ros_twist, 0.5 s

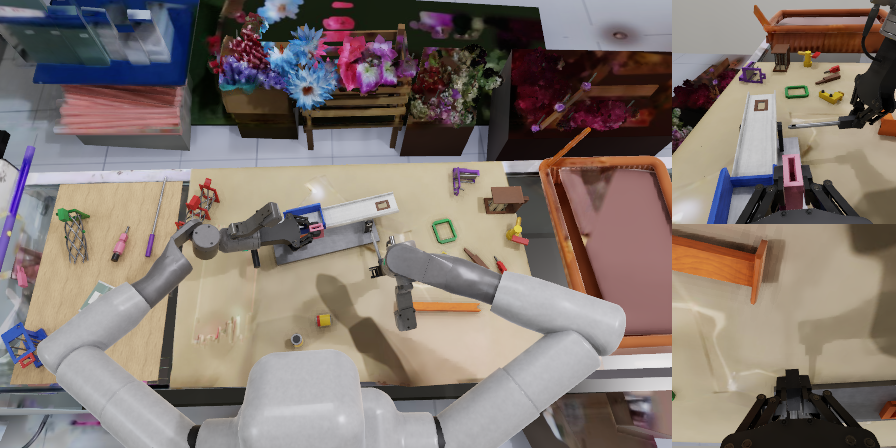R 374 -164 68, 25 6 -97, -22 97 1, 12. L 463 1 135, 21 -94 -27, -98 -21 0, 16. Camera 41 -40 1125, 40 -1 -92, -3 -100 -1

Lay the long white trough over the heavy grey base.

right_twist: {linear: {x: 0.018, y: 0.004, z: -0.001}, angular: {x: 0.00, y: -0.02, z: 0.00}}
right_gripper: {position: 0.000}
left_twist: {linear: {x: 0.000, y: 0.000, z: 0.000}, angular: {x: 0.00, y: 0.00, z: 0.00}}
left_gripper: {position: 0.000}
